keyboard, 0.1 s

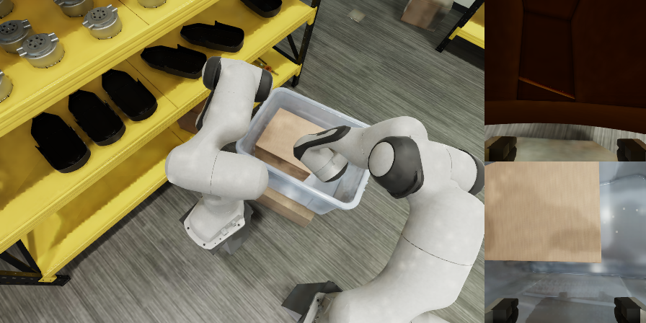R 291 1040 482, -24 95 19, 81 31 -50, 76. L -76 1201 792, -10 94 33, 47 -25 85, 76. Camera 1377, 0 91 42, 100 0 0

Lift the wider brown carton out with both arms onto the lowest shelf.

L> a10 w4 j1 x1
